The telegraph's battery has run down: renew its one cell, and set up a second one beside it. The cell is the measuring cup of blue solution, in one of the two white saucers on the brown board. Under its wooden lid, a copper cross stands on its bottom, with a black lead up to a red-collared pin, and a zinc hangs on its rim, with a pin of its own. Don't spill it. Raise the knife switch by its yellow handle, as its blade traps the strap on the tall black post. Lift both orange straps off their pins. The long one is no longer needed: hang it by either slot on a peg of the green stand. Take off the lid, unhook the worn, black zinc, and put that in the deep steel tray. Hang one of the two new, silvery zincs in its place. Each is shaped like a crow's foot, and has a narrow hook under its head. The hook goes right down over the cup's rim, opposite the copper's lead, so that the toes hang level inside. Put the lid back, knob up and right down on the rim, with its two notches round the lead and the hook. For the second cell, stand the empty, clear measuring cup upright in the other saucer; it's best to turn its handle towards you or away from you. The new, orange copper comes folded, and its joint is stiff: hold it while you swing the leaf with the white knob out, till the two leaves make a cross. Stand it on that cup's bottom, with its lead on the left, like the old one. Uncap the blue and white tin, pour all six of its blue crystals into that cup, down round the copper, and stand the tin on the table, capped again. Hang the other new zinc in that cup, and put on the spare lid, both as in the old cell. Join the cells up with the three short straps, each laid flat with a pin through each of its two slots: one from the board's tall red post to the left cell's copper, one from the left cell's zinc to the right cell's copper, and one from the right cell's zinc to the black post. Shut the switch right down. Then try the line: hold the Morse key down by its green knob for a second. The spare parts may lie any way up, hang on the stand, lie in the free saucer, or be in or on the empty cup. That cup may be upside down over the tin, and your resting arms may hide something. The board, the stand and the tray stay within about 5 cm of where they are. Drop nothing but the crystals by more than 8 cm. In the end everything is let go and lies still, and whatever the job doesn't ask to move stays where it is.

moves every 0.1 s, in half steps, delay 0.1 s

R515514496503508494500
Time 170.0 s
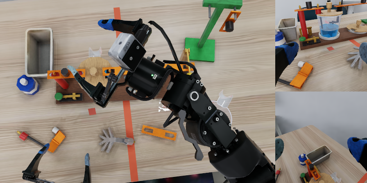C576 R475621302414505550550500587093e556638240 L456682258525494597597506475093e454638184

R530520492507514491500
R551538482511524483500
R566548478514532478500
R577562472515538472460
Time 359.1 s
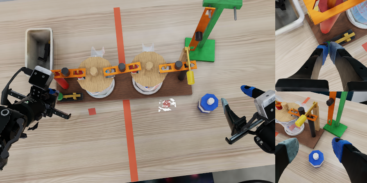C576 R552657288452540578585500553048e583616201 L444690296524581553592499460000e421623224

L502518498
L500516498
L498516498
L499516496
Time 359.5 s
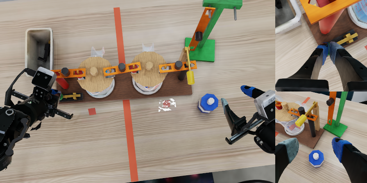C576 R552657288452540578585500553048e583616201 L444693296524581553592499460000e423625226

L499516496
L499520496
L499520494
L499516492
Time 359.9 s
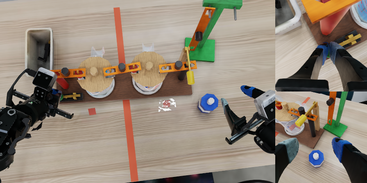C576 R552657288452540578585500553048e583616201 L444695297525580554592499460000e424626226

L501510492
L501508492
L501508492
L501508492
L501508492
L501508492
L501508492
L501508492
L501508494
L501508494
L501508492
L501508492
L501508492
L501508492
L501508492
L501508492
L501508492
L501508492
L501508492
L501508492
L501508492
L501508492
L500490488
L500474484497502504500
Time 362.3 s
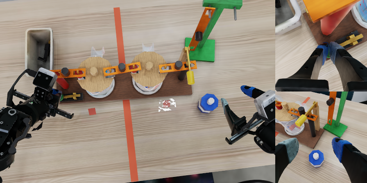C576 R552657288452540578585500553048e583616201 L444695297524581554592499460000e423625225

L500456476
L494444475
L494432471502498500540
L495424467504498501540
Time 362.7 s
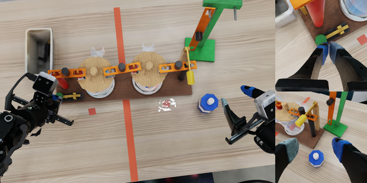C576 R552657288452540578585500553048e583616201 L446686290524583551591499459011e419621221

L496438471504500501539
L493454479504500501520
L493474493504498501507
L494486501
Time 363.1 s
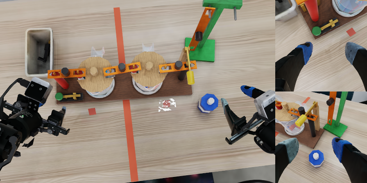C576 R552657288452540578585500553048e583616201 L446679285525582551591499459049e414615216

L495490505
L495490507
L495488507
L495490507
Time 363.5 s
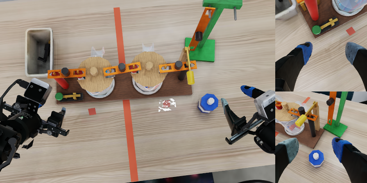C576 R552657288452540578585500553048e583616201 L446678285524582552591499459050e414615216

L497492506
L497494504
L497496504
hold
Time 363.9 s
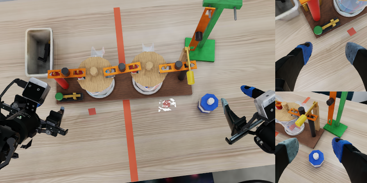C576 R552657288452540578585500553048e583616201 L445678285524582552591499459050e414614215

hold
hold
hold
hold
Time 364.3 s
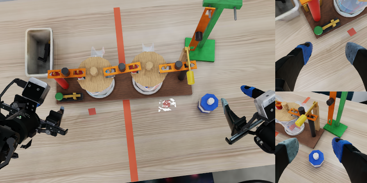C576 R552657288452540578585500553048e583616201 L445678285524582552591499459050e414614215

hold
hold
hold
hold
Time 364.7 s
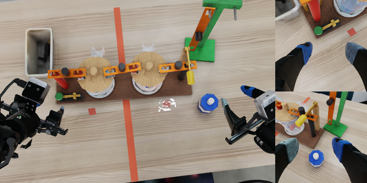C576 R552657288452540578585500553048e583616201 L445678285524582552591499459050e414614215

hold
hold
hold
hold
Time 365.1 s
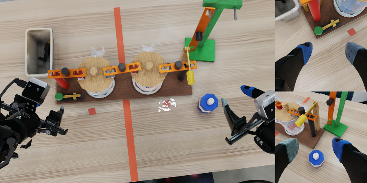C576 R552657288452540578585500553048e583616201 L445678285524582552591499459050e414614215

done
